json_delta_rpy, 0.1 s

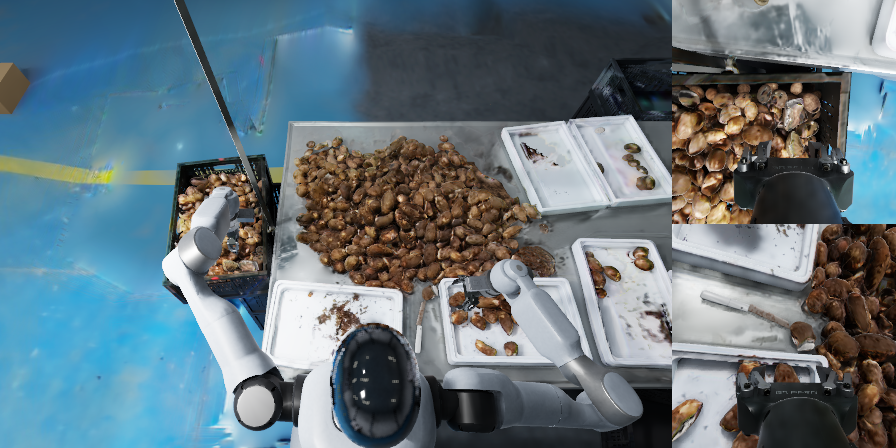R 373 -335 101, 17 27 -95, 98 7 19, 75. L 577 452 80, 0 9 -100, -100 -10 -1, 56. Camera -93 42 1402, 50 2 -86, 1 -100 -2

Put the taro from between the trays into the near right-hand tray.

{"right": {"position": {"x": 5.1, "y": 8.3, "z": -2.7}, "rotation": {"roll": -2.8, "pitch": 1.1, "yaw": 4.4}, "grip": 0.65}, "left": {"position": {"x": 1.4, "y": -0.5, "z": 9.1}, "rotation": {"roll": 0.0, "pitch": -0.4, "yaw": 0.1}}}
